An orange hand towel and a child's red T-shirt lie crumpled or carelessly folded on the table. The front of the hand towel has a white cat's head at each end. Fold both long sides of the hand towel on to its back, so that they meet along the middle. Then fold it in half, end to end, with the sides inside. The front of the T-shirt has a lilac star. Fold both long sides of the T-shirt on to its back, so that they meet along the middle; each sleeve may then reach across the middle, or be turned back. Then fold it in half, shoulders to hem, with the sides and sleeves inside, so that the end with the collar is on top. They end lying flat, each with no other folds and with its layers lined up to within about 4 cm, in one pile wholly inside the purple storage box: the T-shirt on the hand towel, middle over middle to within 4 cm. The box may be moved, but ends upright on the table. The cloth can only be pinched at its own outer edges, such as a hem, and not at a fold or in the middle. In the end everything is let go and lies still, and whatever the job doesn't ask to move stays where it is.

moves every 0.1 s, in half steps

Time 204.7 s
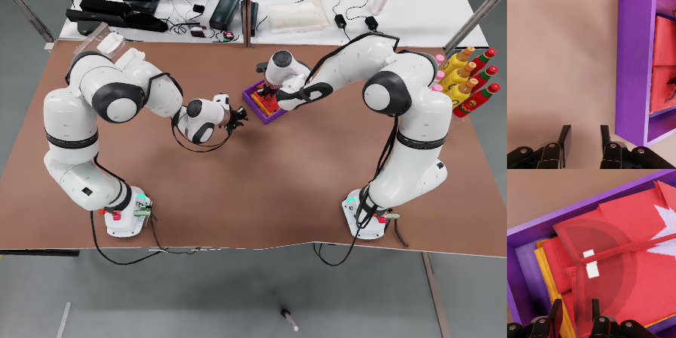C568 R520749449492595531597500525033e597623362 L490756415549580536564440547028e405623356

R499520506506500501500 L476486480
R499522506506500501500 L478486481
R497524510506500501500 L481486484
R495526511506502501500 L484486488
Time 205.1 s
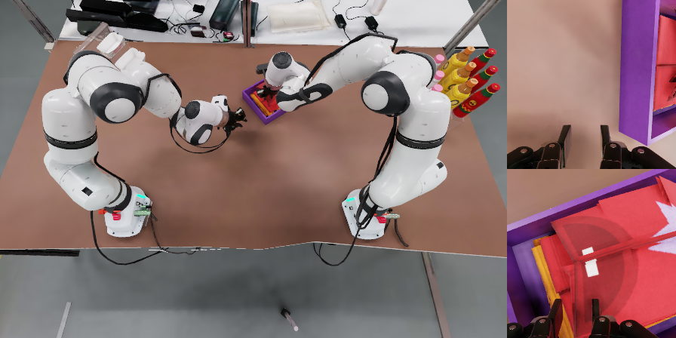C568 R521751448492595531597500525033e597624363 L489756413549580536565440547028e405622356

R493522514506502501500 L487488489
R493516514508502502500 L488488492
R492512516507500503500 L488488492
R493508514507500503500 L490488493
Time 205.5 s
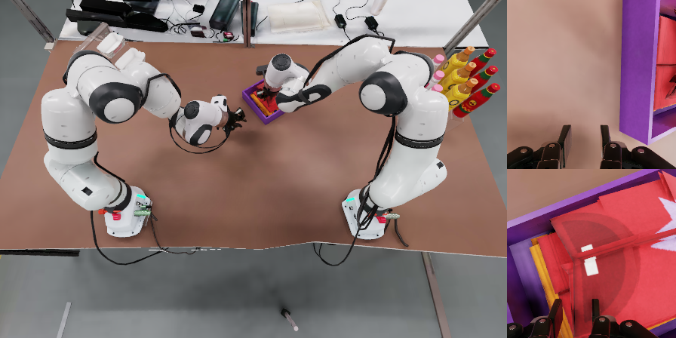C568 R520752449492595531597500525033e596625363 L488755413549580536564439547028e404622355

R496506513506500501500 L490488493
R496506513506500501468 L494492495
R496506513506500501468 L495494496
R497506512505500503470
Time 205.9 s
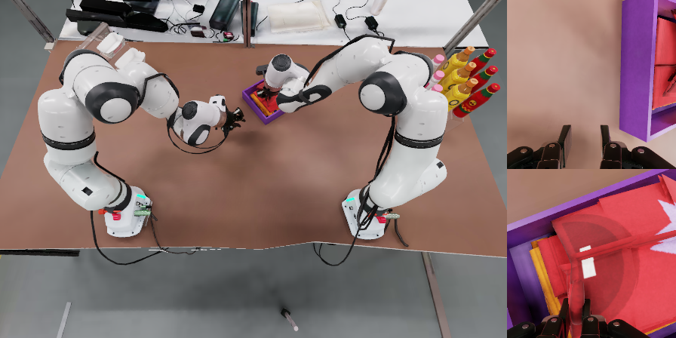C568 R520753450492594533597500525014e596625364 L487754412549579536565439546028e403620354

R497506507504500502485
R498504504502500501489 L504502500
R499500502500500500489 L504502500
R498498499500500500489 L504502500
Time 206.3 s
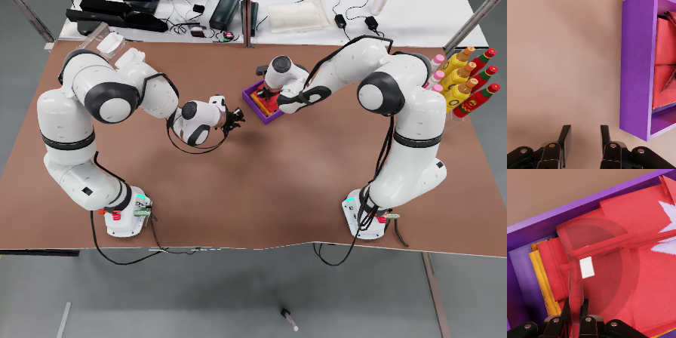C568 R520754450491594534597500525012e596626364 L487754412549579536565439546028e403620354

R500496500 L504502502
L504502502
L504502502
L504502502
L504502502
L504502502
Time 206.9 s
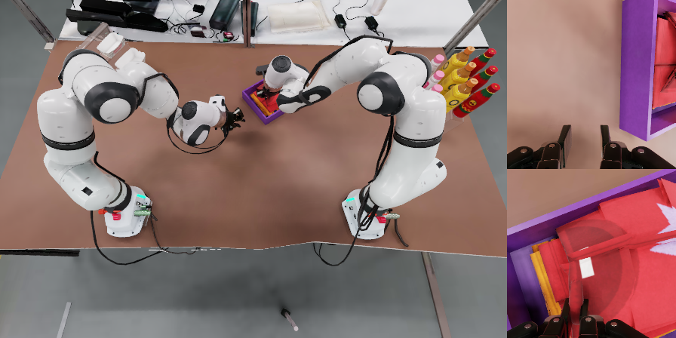C568 R520753451491594534597500525012e596626364 L487754412549579536565439546028e403620354

L504502502
L504502502
L504502502
L503504504
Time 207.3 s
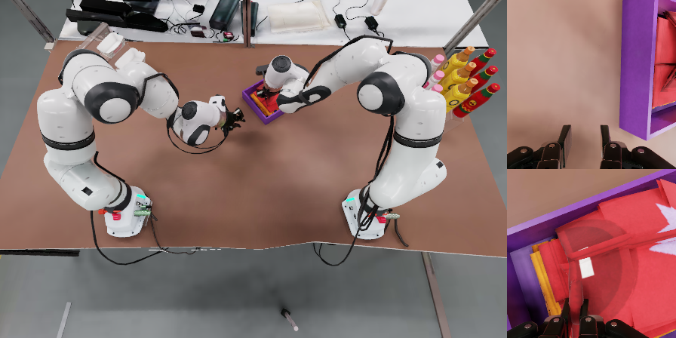C568 R520753451491594534597500525012e596626364 L487754412549579536564439547028e403620354

L503504504
L503504504
L501504503
L502504501
L502504501
L502504501
L502504501
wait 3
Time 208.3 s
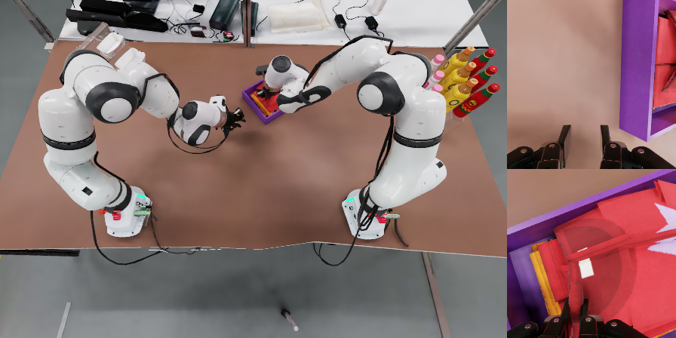C568 R520753450491594534597500525012e596626364 L488754412549579536564439547028e403621355

hold
hold
R507474495487496494490
R515448492475492488490
R520426490467486486490
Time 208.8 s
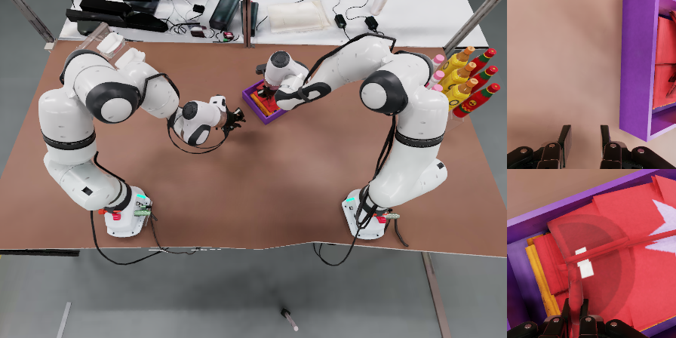C568 R522751449496596527597497526012e598625364 L488754412549579536564439547028e403621355

R522412495464482487490
R528416498465480494490
R532426498467478500490
R534434499470478503490
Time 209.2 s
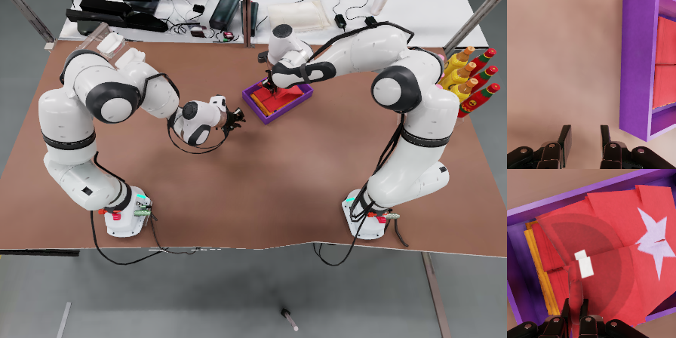C568 R528737449500599510594496534012e603622364 L488754412549579536564439547028e403621355

R536438500469478505490
R537438502471480508490
R536438504473480509490
R539442510476482513490
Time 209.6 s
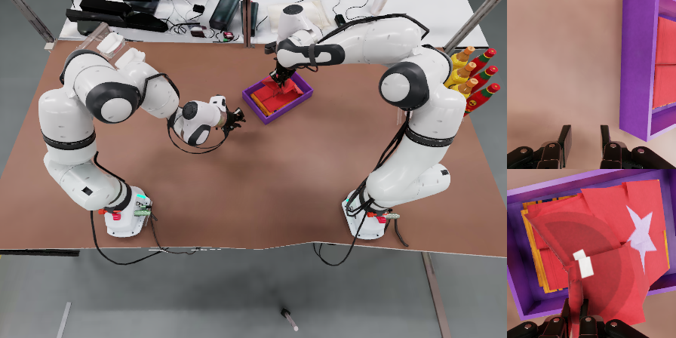C568 R536728449499600496590502543012e608621365 L488754412549579536564439547028e403621355

R543444512477482515490
R546446516478484518490
R548448516480484519490
R529462514486488515490
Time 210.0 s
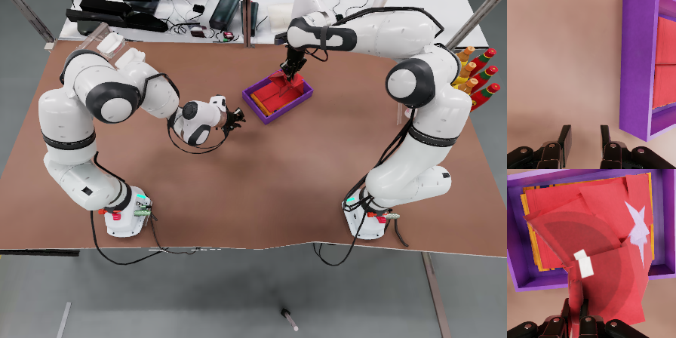C568 R545720451496599487587510548012e612621366 L488754412549579536564439547028e403621355

R507478508491492514490
R488492501496494509490
R479500497496496509490
R479500498497496507490
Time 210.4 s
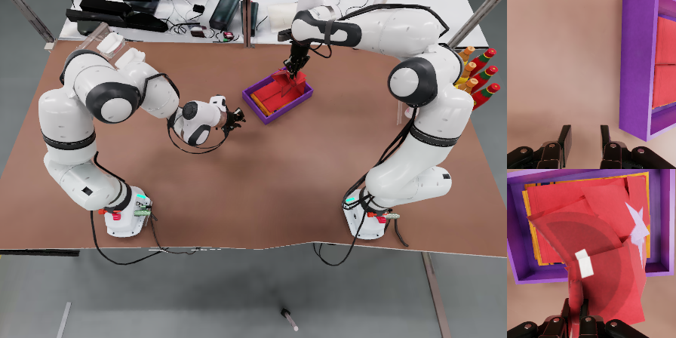C568 R547717451494598484586514550012e614621366 L488754412549579536564439547028e404621355

R484502501497498507490
R488502503497498505490
R490504506
R494504508
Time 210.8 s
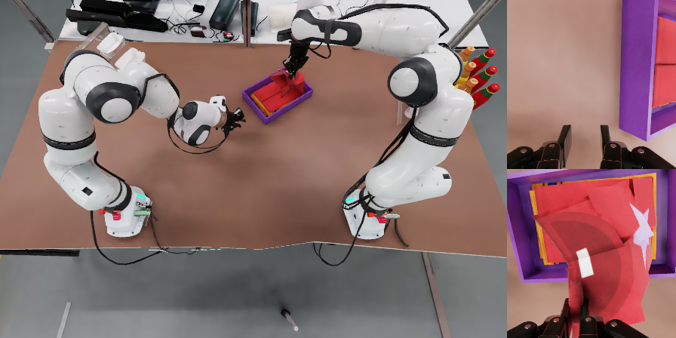C568 R546717451492598483585516550012e614621366 L488754412549579536564439547028e404621355

R495504506
R496504505
R496504503
R497502501
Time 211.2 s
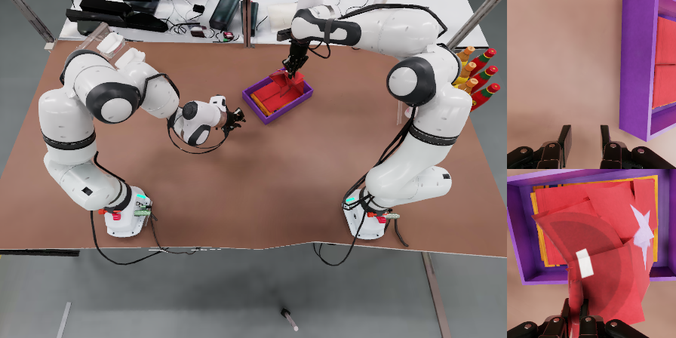C568 R546718452491598482585517550012e614622367 L488754412549579536564439547028e404621355

hold
hold
hold
R504498500
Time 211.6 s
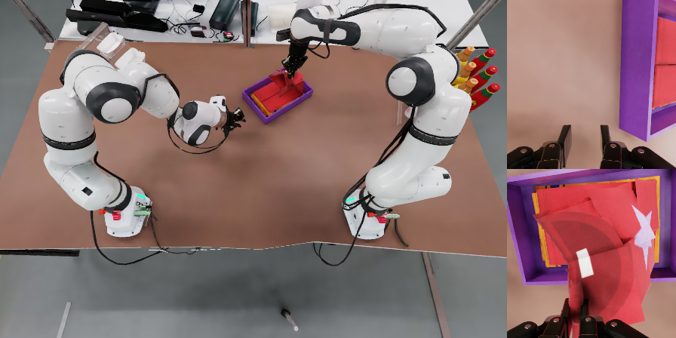C568 R545718452491598482585517551012e614622367 L488754412549579536564439547028e404621355

R504500500
R504500500
R504500500
R504500500
R504500500
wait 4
L498466499
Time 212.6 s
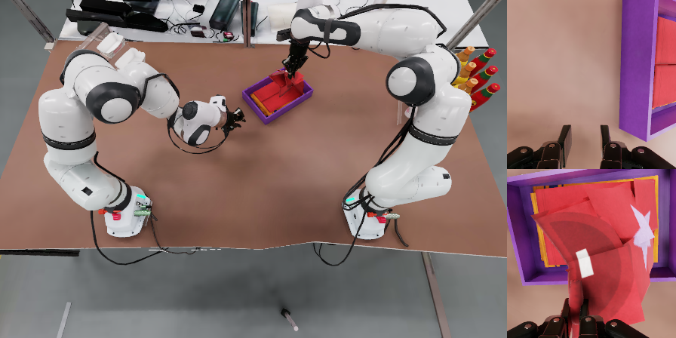C568 R545718452491598482585517550012e614622367 L488754412549579536564439547028e404621355

L498432499
L498402499
L492384494
L488378488
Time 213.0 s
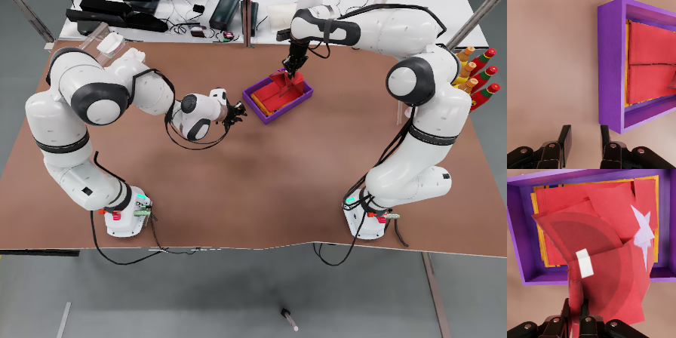C568 R545718452491598482585517550012e614622367 L490742414550578537564438545028e399614349

L483380485
L481418484495498502500
L480456486495498502500
L482490487495498502500
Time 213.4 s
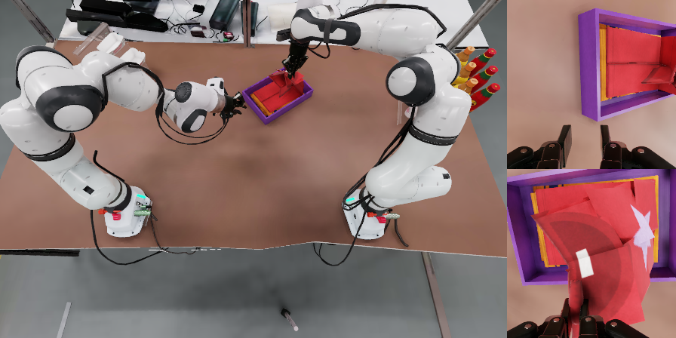C568 R545718452491598482585517550012e614622367 L489728413550578537564438544028e391607341

L487508489495498502500
L493512492496498500500
L496508494
L499504497
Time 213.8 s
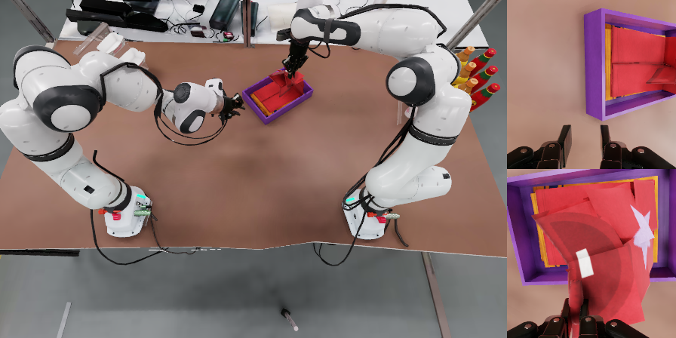C568 R545718452491598482585517550012e614622367 L487729412549579537564438545028e390607341

hold
hold
hold
hold
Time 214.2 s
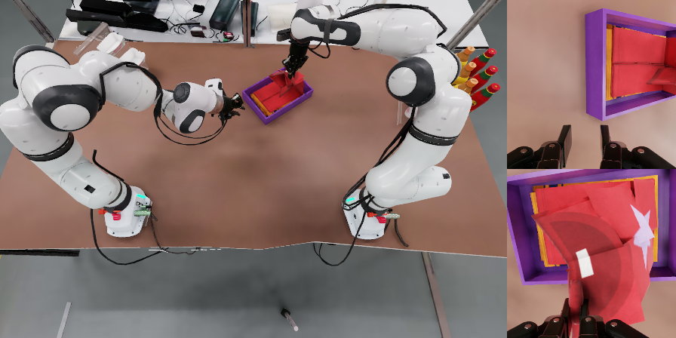C568 R546718452491598482585517550012e614622367 L487729412550579536564439546028e390607341

hold
hold
hold
R486512491503506508490
R476524482505512513490
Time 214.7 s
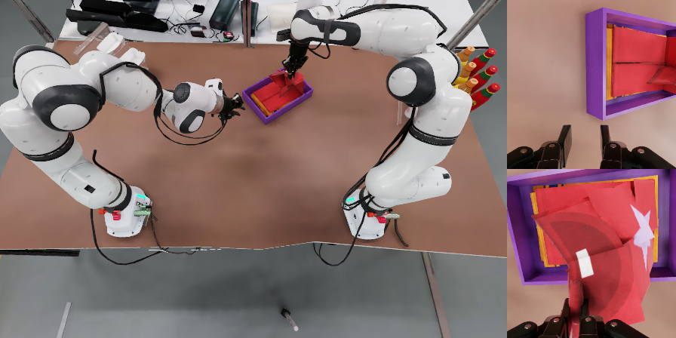C568 R545718452490598483585517550012e614621367 L487729412550579536564439546028e390607341

R464536474506518519490
R461540466504522520490
R459540469500520513490
R457538475494518508490
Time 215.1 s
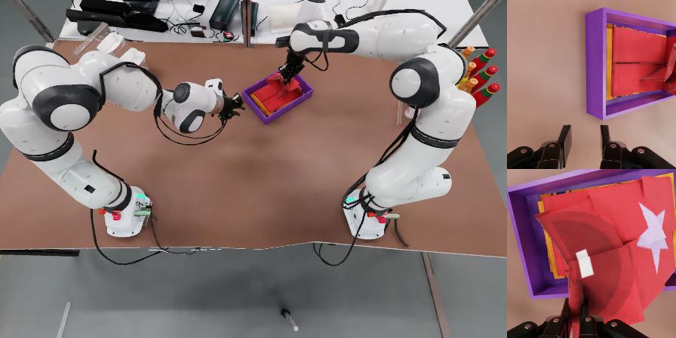C568 R540725448483598487587521544012e614619364 L487729412550579536564439546028e390607341

R448538484490516502490
R439540493488514501490
R437544503489512499490
R440546513490510497490
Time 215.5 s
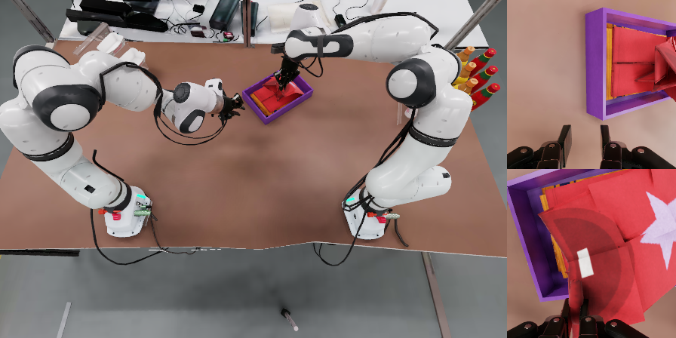C568 R535730444484597484590521539012e612621366 L487729412550579536564439546028e390607341

R449544522493508497490
R463534526495506497490
R470530525495504497490
R475524524495504496490
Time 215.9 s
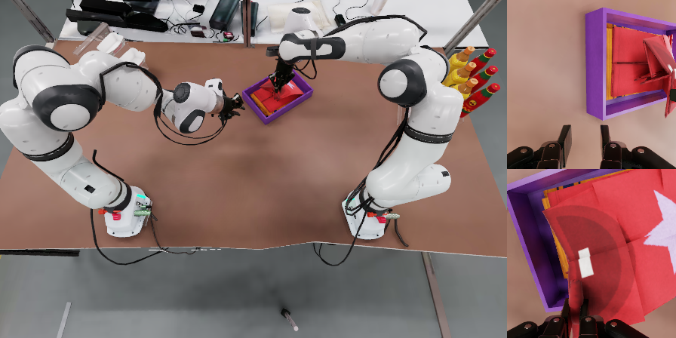C568 R531734444485597482591521536012e609625369 L487729412550579536564439546028e390607341

R475524524495504496490
R473524520495504496490
R473526520495504496490
R473528520495504496490
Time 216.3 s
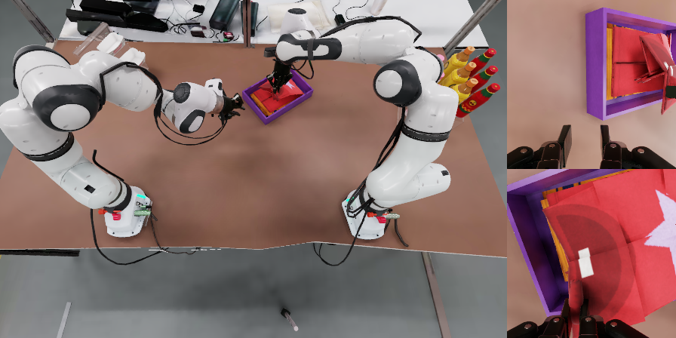C568 R529735445487597481592519535012e607627371 L487729412550579536564439546028e390607341

R477524520497504496490
R480520519
R484516519
R487514518
